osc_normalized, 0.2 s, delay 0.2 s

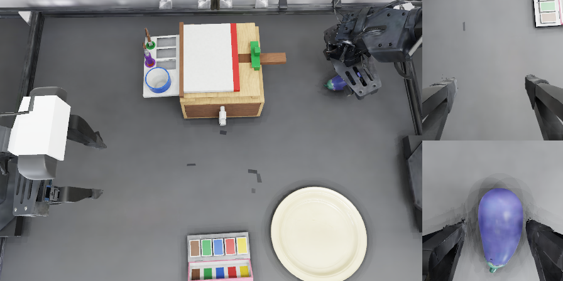R 227 -276 28, 11 -33 -94, -94 -35 1, 53. L -4 176 205, 0 -58 -82, -100 1 0, 61. Camera -116 8 679, 30 1 -95, -1 -100 -1

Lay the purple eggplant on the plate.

[-0.001, 0.001, -0.004, 0.000, 0.000, 0.000, -0.73, 0.000, 0.000, 0.000, 0.000, 0.000, 0.000, -0.95]
